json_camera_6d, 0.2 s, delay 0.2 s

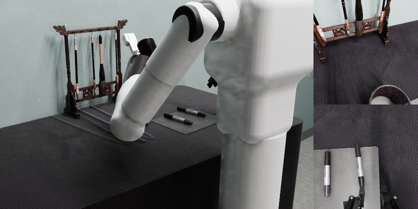R 225 -83 1551, -47 62 63, 74 -13 66, 26. L -98 -33 1443, -29 49 82, 91 -13 40, 35. Camera 547, 0 -95 -31
{"right": {"position": [0.225, -0.083, 1.551], "rotation": [-0.490, -0.776, 0.396, 0.737, -0.127, 0.664], "gripper": 0.026}, "left": {"position": [-0.098, -0.033, 1.443], "rotation": [-0.306, -0.862, 0.405, 0.906, -0.133, 0.401], "gripper": 0.035}}

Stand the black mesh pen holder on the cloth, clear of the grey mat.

{"right": {"position": [0.225, -0.083, 1.551], "rotation": [-0.490, -0.776, 0.396, 0.737, -0.127, 0.664], "gripper": 0.025}, "left": {"position": [-0.101, -0.016, 1.464], "rotation": [-0.304, -0.862, 0.405, 0.907, -0.133, 0.399], "gripper": 0.034}}
